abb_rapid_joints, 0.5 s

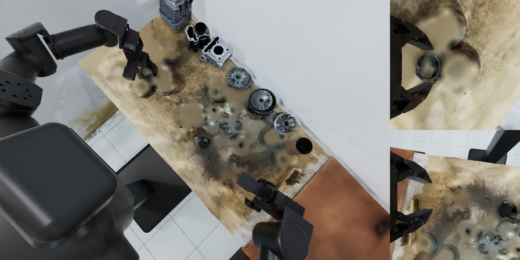R joints -50 -83 67 -122 7 25 72, 348 -371 138, -1 0 -100, 98 21 0, 70. L joints -26 58 -35 -78 -43 -45 -68, 376 402 7, 0 -1 -100, -59 81 -1, 88. Camera 242 -123 912, 13 13 -98, 74 -67 1
T_ROB_R: MoveAbsJ [-50.0,-83.4,67.2,-121.6,6.7,25.3,71.9], vmax, fine, tool0;
T_ROB_R: g_MoveTo 69.7;
T_ROB_L: MoveAbsJ [-26.1,58.4,-35.0,-77.7,-43.3,-44.9,-67.6], vmax, fine, tool0;
T_ROB_L: g_MoveTo 87.7;

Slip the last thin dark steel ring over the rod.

T_ROB_R: g_MoveTo 70.1;
T_ROB_L: MoveAbsJ [-25.7,58.8,-34.8,-78.4,-43.2,-44.6,-67.9], vmax, fine, tool0;
T_ROB_L: g_MoveTo 47.1;
